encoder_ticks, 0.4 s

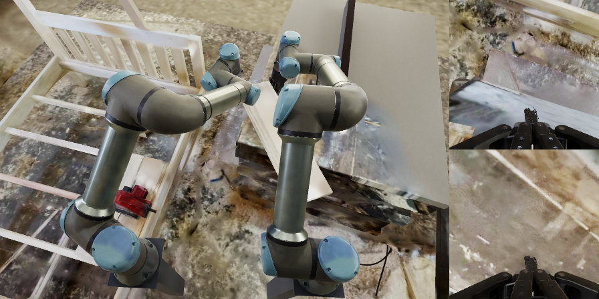R joints 87 -41 64 -109 -86 -114, 766 -202 21, -7 7 -99, -93 -35 5, 0. L joints 58 -43 71 -127 -92 56, 736 -16 17, 11 -10 -99, 99 5 11, 0. Camera -153 -3 987, 53 2 -85, 4 -100 0
3032,1576,2782,807,1067,755,0,2704,1563,2858,600,997,2680,0

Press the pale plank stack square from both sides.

3033,1577,2780,807,1067,756,0,2696,1547,2882,606,990,2546,0
